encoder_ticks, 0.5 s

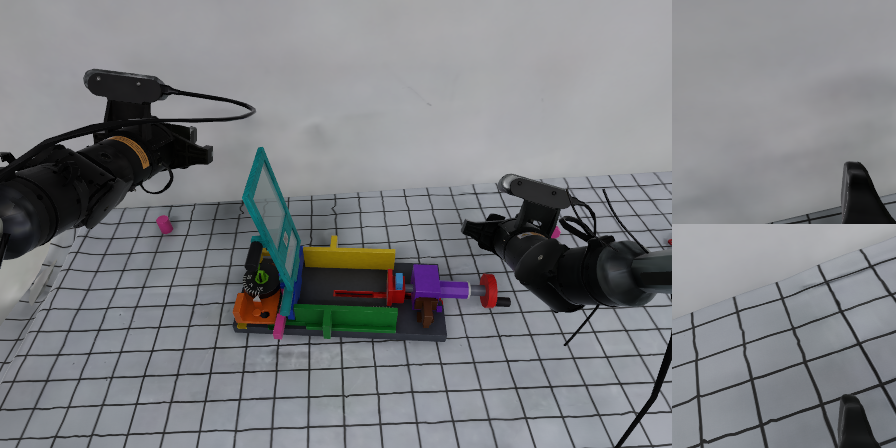R joints 23 111 -54 56 -29 -23, 472 -209 85, 83 -10 -56, -25 -95 -20, 31. L joints 0 96 -67 37 -6 -29, 518 267 251, 92 -9 -37, -14 -98 -12, 28. Camera 24 39 577, 69 2 -72, -1 -100 -4
2315,3306,1437,2684,1720,1788,31,2048,3144,1287,2471,1980,1715,28

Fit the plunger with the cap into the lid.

2221,3311,1455,2650,1748,1724,32,2175,3240,1351,2513,1716,1770,29
